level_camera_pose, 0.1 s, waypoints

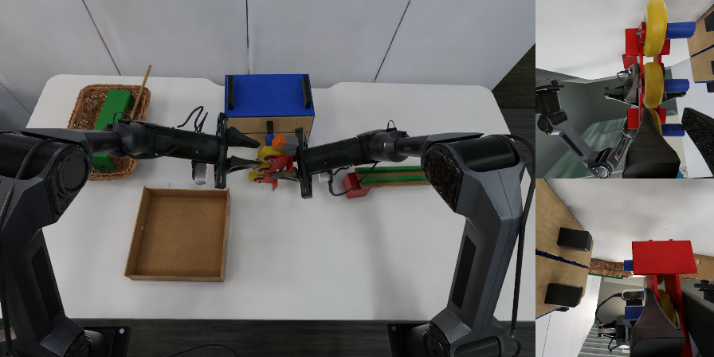R 38 637 369, -90 44 1, 6 15 -99, 27. L -12 578 370, 94 34 7, -2 -15 99, 40. Camera 733, 3 88 47, 100 -3 0
R509659342410544501506515401027 L497645343594534507498485599040

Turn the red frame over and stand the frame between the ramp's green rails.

R539641345438578512514525404000 L496647342593536507497487599040
